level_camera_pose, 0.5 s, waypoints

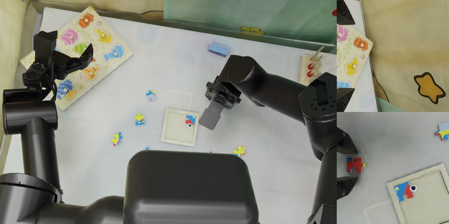R 161 1311 243, 0 100 0, -87 0 49, 41. L -271 1184 406, 29 60 75, 93 0 -36, 103. Camera 1331, 0 99 15, 100 0 0
R540828311500600500413500549041 L432796351529560575593500464103

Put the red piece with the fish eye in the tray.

R540829311500600500413500549042
